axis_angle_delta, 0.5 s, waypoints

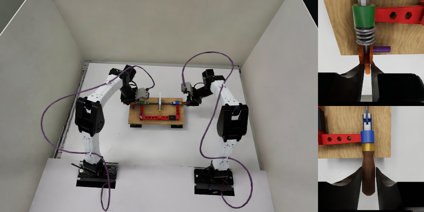R 393 -169 99, -2 71 -70, 100 2 -1, 26. L 377 180 95, -3 -21 -98, -100 -4 4, 11. Camera -108 -23 984, 47 2 -88, 5 -100 0

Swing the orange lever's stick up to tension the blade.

right position: 0.0 0.0 0.0; rotation: -0.08 0.69 -0.72 0.2; gripper: 1.4
left position: 0.3 -1.4 2.4; rotation: -0.98 -0.17 -0.06 22.1; gripper: 0.8
